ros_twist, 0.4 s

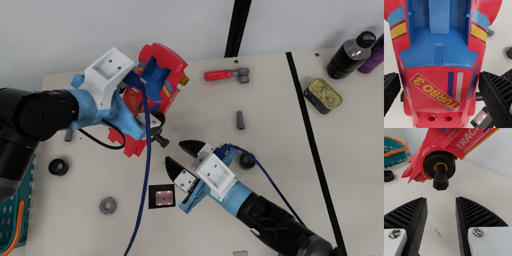R 314 -24 148, 68 64 -35, 68 -73 -1, 33. L 410 42 228, 39 -44 -81, -73 -68 1, 93. Camera 169 -44 723, 33 -3 -94, -11 -99 -1

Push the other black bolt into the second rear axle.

right_twist: {linear: {x: 0.002, y: 0.004, z: 0.004}, angular: {x: 0.04, y: -0.04, z: -0.01}}
right_gripper: {position: 0.003}
left_twist: {linear: {x: 0.000, y: 0.000, z: 0.000}, angular: {x: 0.00, y: 0.00, z: 0.00}}
left_gripper: {position: 0.054}
